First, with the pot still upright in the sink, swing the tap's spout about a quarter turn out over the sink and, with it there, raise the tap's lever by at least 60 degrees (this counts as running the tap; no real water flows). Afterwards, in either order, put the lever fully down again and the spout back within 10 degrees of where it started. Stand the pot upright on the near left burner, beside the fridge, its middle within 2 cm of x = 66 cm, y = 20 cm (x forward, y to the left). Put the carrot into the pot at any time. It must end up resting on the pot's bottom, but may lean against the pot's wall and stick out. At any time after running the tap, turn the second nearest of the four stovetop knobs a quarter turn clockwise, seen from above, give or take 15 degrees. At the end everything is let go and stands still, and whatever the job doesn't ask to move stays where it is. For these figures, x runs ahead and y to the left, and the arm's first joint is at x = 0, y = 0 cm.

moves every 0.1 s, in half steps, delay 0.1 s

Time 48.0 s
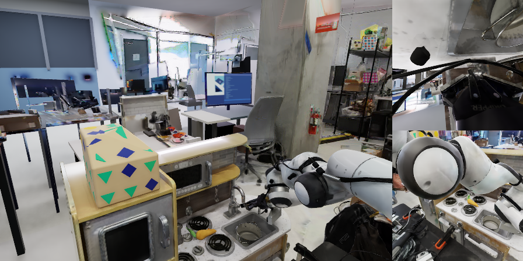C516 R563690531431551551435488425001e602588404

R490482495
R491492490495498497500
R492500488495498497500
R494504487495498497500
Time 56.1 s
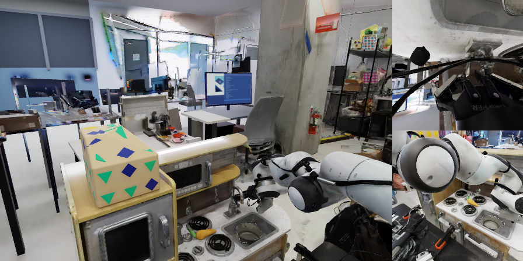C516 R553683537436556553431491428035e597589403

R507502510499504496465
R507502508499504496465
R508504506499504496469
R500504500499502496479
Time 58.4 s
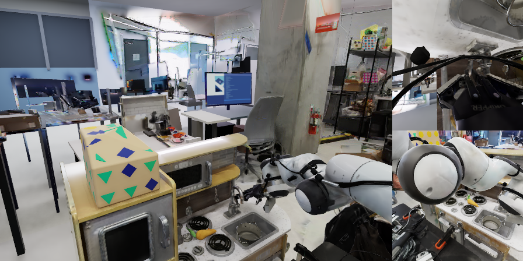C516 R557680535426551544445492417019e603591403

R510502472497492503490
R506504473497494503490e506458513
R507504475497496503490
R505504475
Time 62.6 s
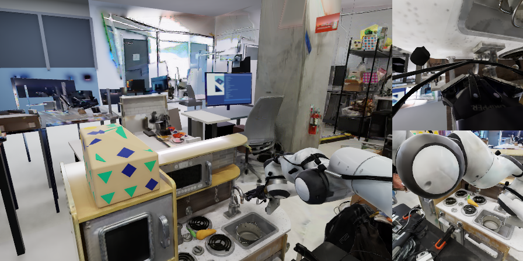C516 R563681538434551555433494426000e603586405

R479500519505522488500
R478502515503512491500
R481508512503508495500
R485514505501506496500
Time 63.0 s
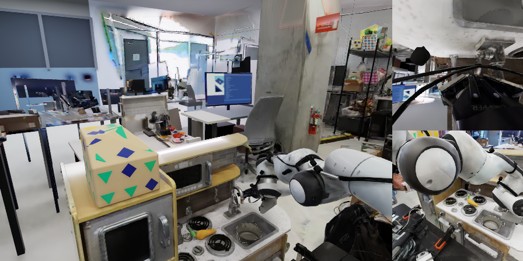C516 R560680541442552562426498433000e598587404

R485514500501504496500
R484512496500504494500
R482508495500502494500
R477508493
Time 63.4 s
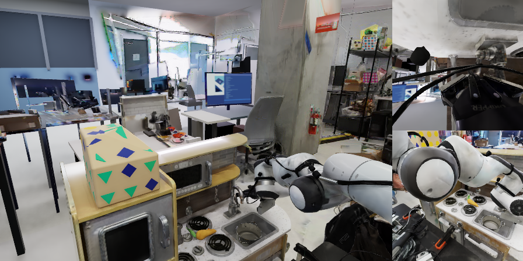C516 R558681542443552563425498434000e598591402

R472508492
R472508490
R472508490
R472506490
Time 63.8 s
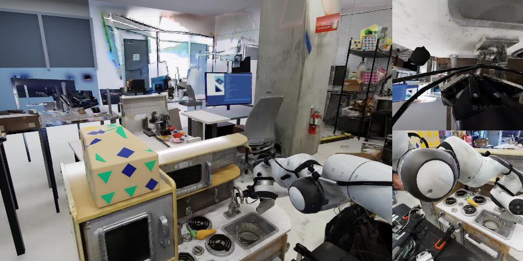C516 R558681542444552564424499434000e597592402

R472506490
R474504485499496498500
R480502481502494499500
R482498476502490499500
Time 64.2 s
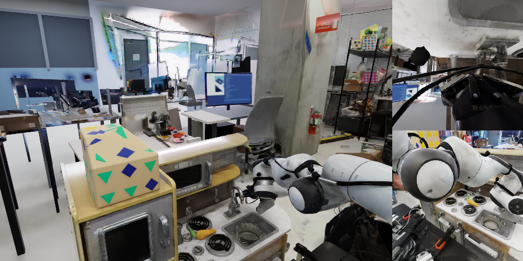C516 R558681542444552564424500435000e597591402

R485496471502488499500
R489496466501484502500
R493492464501484504500
R504490472501488502500
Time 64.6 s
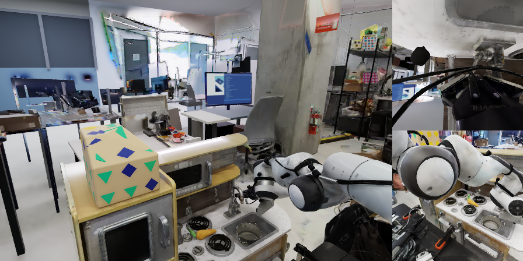C516 R556682540441551562427500431000e597590403

R513486475503490501500
R516484476503490501500
R514484477503492501500
R514486477504494501500
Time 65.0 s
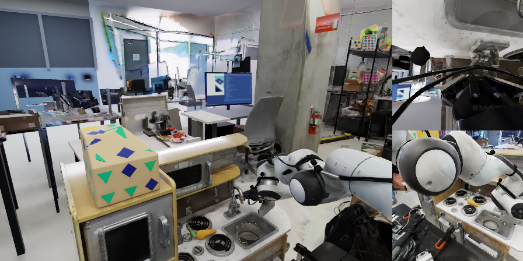C516 R557682538437550560431499428000e599587404

R515486474504492501500
R511486476504494501500
R508486479
R505486484
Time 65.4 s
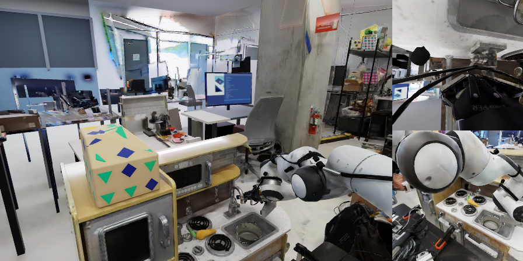C516 R558682537436549559432499426000e600584405

R504486484
R502486485
R504486486
R506490486
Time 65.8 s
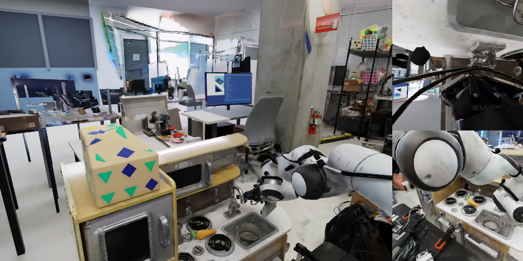C516 R558681537435548559433500426000e600583405

R509500482
R510514478
R507526477493500498500
R504530480493500498500
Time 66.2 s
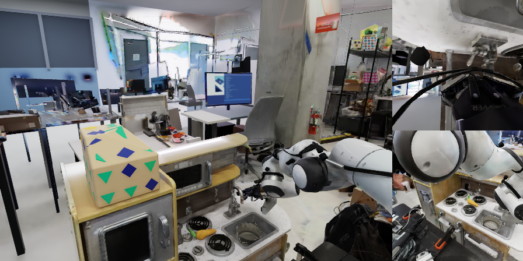C516 R558677537435547560433501426000e601578406

R502522487
R499512496
R499502503
R498498507
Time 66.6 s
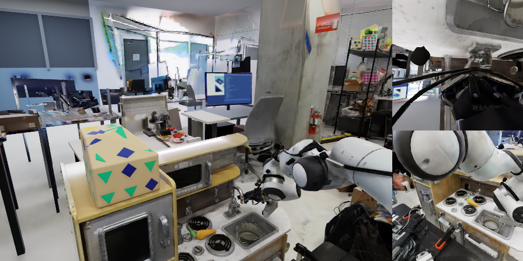C516 R559680534435549558433499426000e601577406

R498498507
R498498507
R498498507
R498500507
R499502504
R499504503
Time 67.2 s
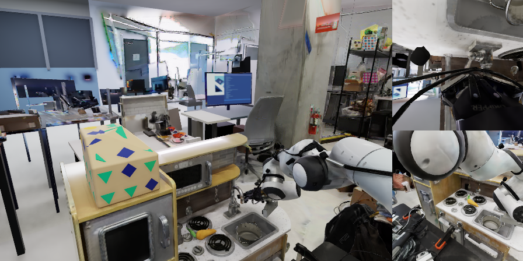C516 R559679534435548559433500426000e601577406

R500506500
R500508500
R500508500
R502508499
R502506499
R503504501
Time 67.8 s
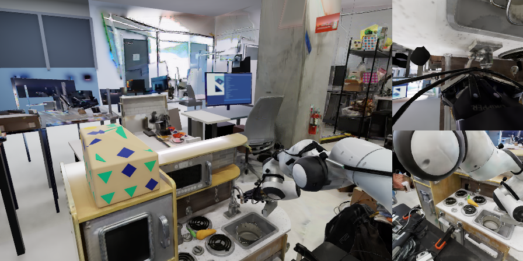C516 R559680534435548559433500426000e600578406

hold
hold
hold
hold
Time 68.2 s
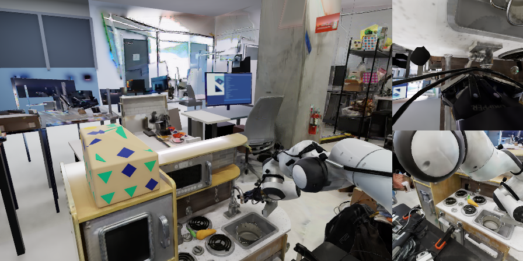C516 R559680535435549558433500426000e601578406

hold
R511510495490498503500
R522518489479496507500
R527528487476496510500
R526530488478494511500
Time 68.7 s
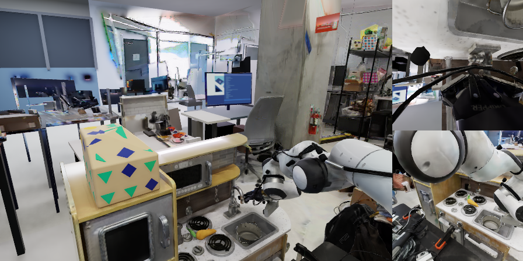C516 R561682534435553554433494426000e601580406

R515534489486496510500
R508534491494496508500
R503524495498498507500
R497512497500498506500
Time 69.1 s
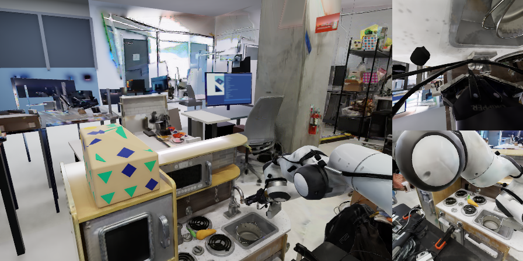C516 R563687532434555551434488426000e602583405

R495502497500498506500
R491496499502498506500
R489496497502498506500
R484496495502498506500
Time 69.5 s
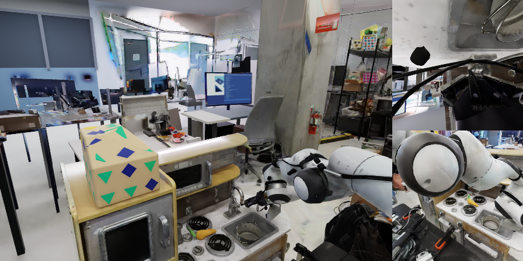C516 R563689532433555550434488426000e602586405

R481498493502498506500
R479498492502498506500
R472498490502498506500
R472498490502498506500
R472498490502498506500
R472498490502498506500
R472498490502498506500
R474498489502498506500
R474498489502498506500
R474498489502498506500
R474498489502498506500
R474498489502498506500
R474498489502498506500
R474498489502498506500
R474498489502498506500
R474498489502498506500
R473502487502498506500
R475504487502498506500
R477506486502498506500
R476508484502498506500
R478510484502498506500
R480512481502498506500
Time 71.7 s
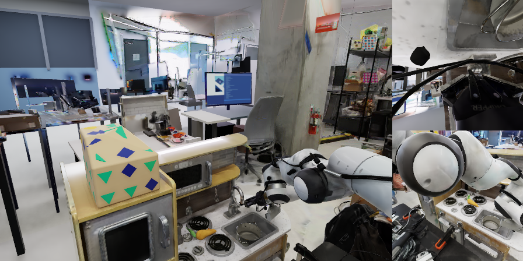C516 R562689531433555550434488426000e602586405

R480514481502498506500
R481516481502498506500
R480514481502498506500
R480514481502498506500
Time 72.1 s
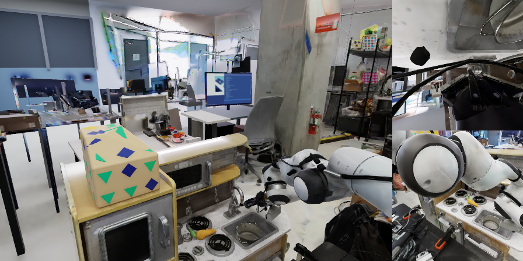C516 R563690531433555550434487426000e602586405

R481516481502498506500
R481516481504496505500
R481516481504496505500
R483520478504496505500
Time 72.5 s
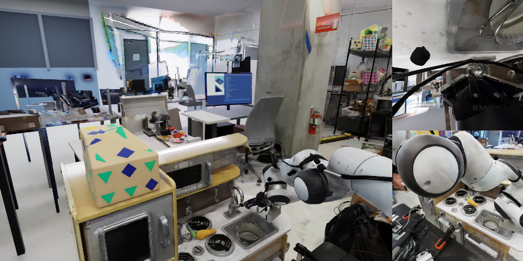C516 R563690531433555550434487426000e602586405

R485522478502496506500
R485524478502498506500
R485524478502496506500
R485524478502496506500
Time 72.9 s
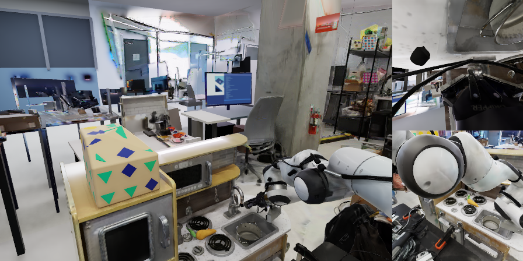C516 R563691531433555550434487426000e602586405

R483520478504496505500
R482514483504496505500
R482504489504498505500
R491494497504498505500
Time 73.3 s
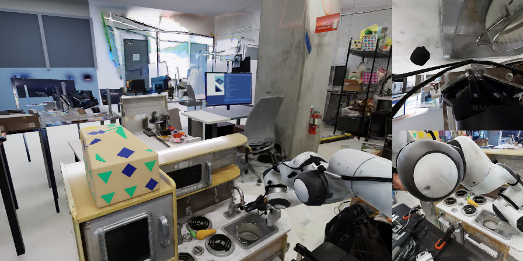C516 R562695528432555549435486425000e602588404

R501486504
R502484506
R502484506
R502486506
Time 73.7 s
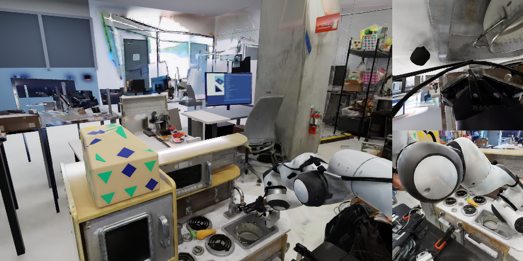C516 R561695527432554549435487425000e602588404

R502486506
R502486506
R502486506
R502488506
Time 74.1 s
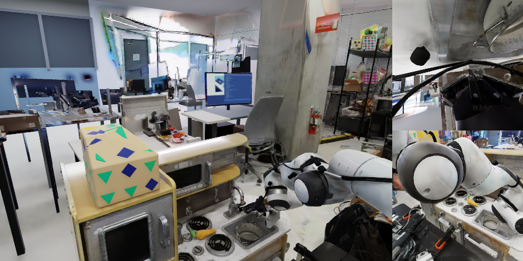C516 R561695527431553549436486425000e603588404

R502488506
R502488506
R502488506
R512482498
R522476489502498499500
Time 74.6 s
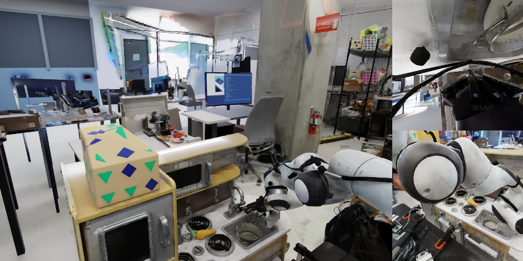C516 R561695527431553549436486424000e603588404

R531472480
R542470472499496498500
R538476474499496496500
R529484472496494495500
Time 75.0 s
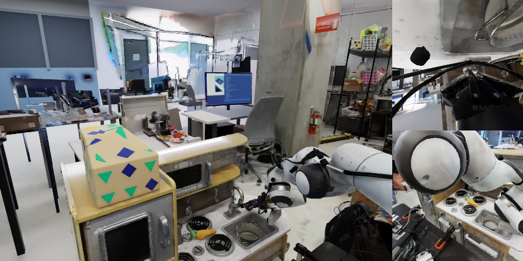C516 R563689527429550549438488423000e604582406

R516494478496492493500
R506500486494490494500
R501506491491490492500
R501512496489490491500
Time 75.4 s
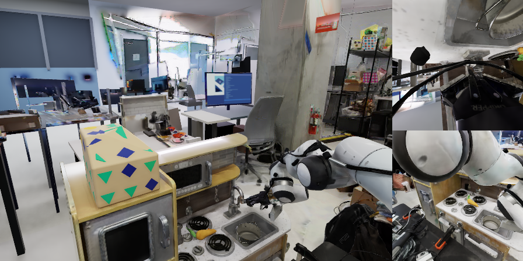C516 R562683528427548548441489420000e605577407

R500514500484494488500
R499514504481496487500
R494520508477504486500
R493524511473510487500
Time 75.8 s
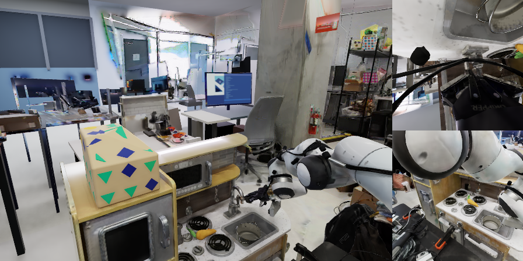C516 R561680529426550545443487419000e604577406

R494532514471518486500
R498538520468524485500
R500546521470526484500
R500552521472526484500
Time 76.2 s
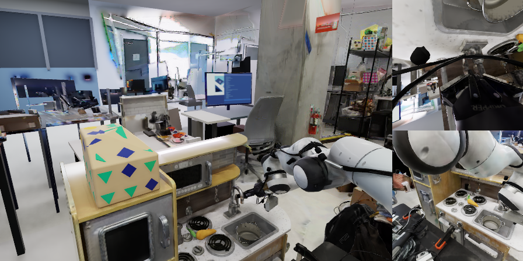C516 R558677532429556543437478425000e601577406

R504560520479526486500
R506562519484524488500
R510558514488518489500
R512558511493520492500
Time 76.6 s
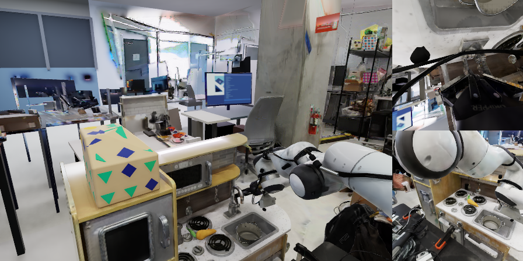C516 R555679534434561545430473434000e598581405

R514556510496522493500
R513548509498520494500
R510544505499518496500
R510542505501518497500
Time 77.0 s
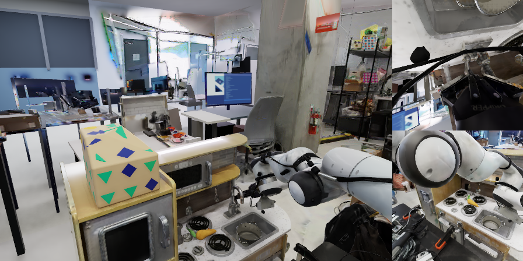C516 R555683536438561548425472440000e597586404

R513542507501518497500
R514544504501520497500
R514542504503516495500
R515538502502512493500
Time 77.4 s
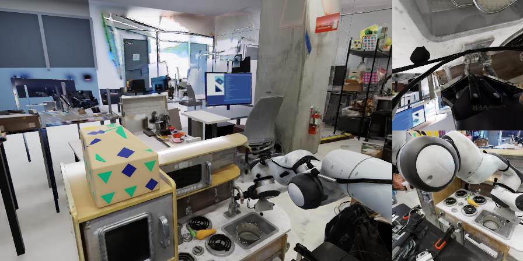C516 R555684536439560552423470444000e597588403

R515534500502508493500
R515530500502506493500
R515530500501504491500
R515530500501504491500
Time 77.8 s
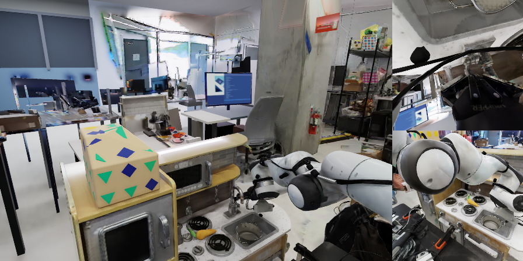C516 R555685536440560553422470446000e596589403

R513528500500504494500
R508520500
R504512499
R501512496
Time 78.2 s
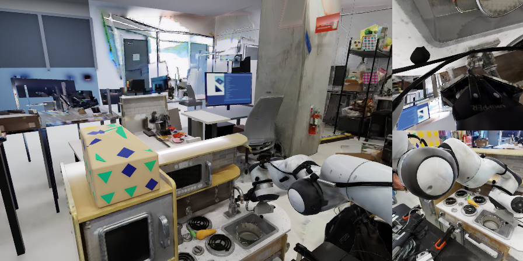C516 R557687537443560556420473447000e597592402

R500512494
R502512493
R502512493
R501512491
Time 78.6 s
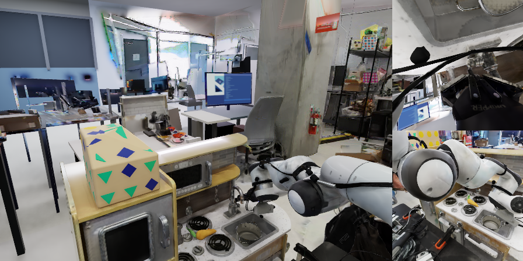C516 R557687537443560556420473447000e597593402

R501512491
R501512491
R501512491
R501512491
R501498491
R503484491
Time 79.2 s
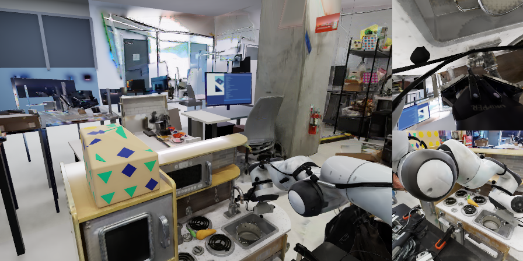C516 R557687537443560556419473447000e597592402

R511474488499494496500
R518462484501490496500
R535454479505480494500
R551444474509470495500
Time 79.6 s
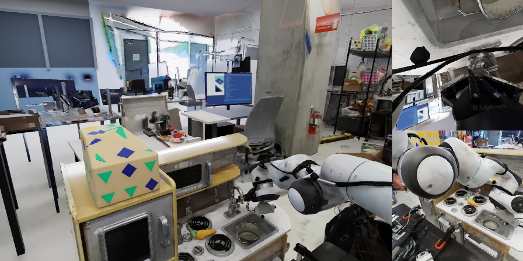C516 R558688536444562555420475446000e597590403

R558434470511462496540
R564430463514458498540
R550424453514456498540
R532422442514456498532
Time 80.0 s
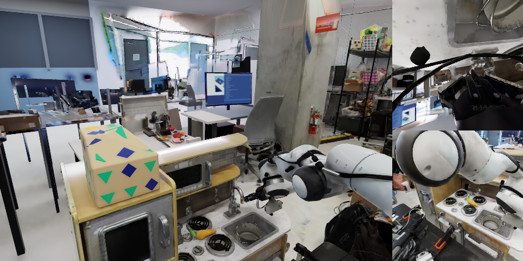C516 R567685534438562548429481433017e601582405

R517418434511454496522
R509416428511454496513
R507412427513454496500
R510410426514456498500
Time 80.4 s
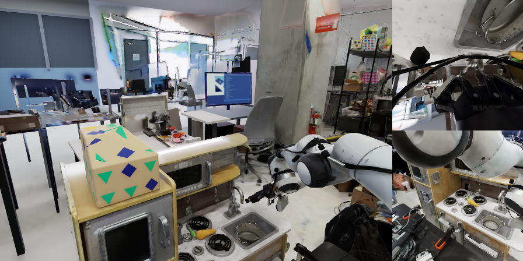C516 R571680527431563537444486418044e604572407

R509412426515456500500
R507414427513456502500
R493418431513456502500
R482424436513456502500
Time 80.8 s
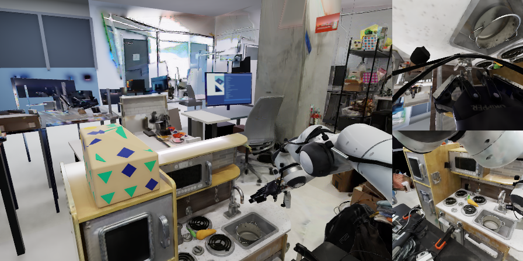C516 R573675519427564524462492408044e606564407

R481434452512466505500
R475440460510470505500
R474444462510472505500
R472446465510474505500
